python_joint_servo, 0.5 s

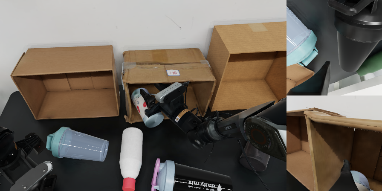R joints 29 145 -80 -10 -65 3, 518 27 130, 79 62 4, 62 -79 1, 52. L joints 7 87 -37 28 32 114, 269 374 120, 25 29 -93, -75 66 0, 99. Camera 15 44 635, 68 1 -73, -2 -100 -3
right.servo_j([0.498, 2.531, -1.388, -0.183, -1.136, 0.049])
right.gripper.move(0.052)
left.servo_j([0.116, 1.518, -0.640, 0.480, 0.555, 1.991])
left.gripper.move(0.099)

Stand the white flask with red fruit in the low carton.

right.servo_j([0.514, 2.368, -1.175, -0.126, -0.871, 0.135])
right.gripper.move(0.098)
left.servo_j([0.116, 1.518, -0.640, 0.480, 0.555, 1.988])
